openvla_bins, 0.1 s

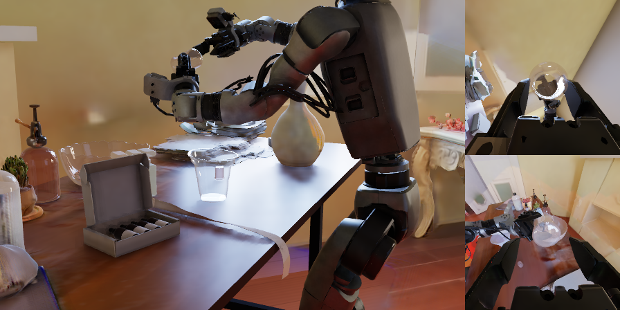R -73 -245 1292, -64 44 -62, -72 -6 70, 73. L -116 -210 1249, -11 -66 74, 12 -75 -65, 49. Camera 308, 1 -98 -21

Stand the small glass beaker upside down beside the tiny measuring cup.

126 129 126 128 128 128 224 128 128 128 128 128 128 113
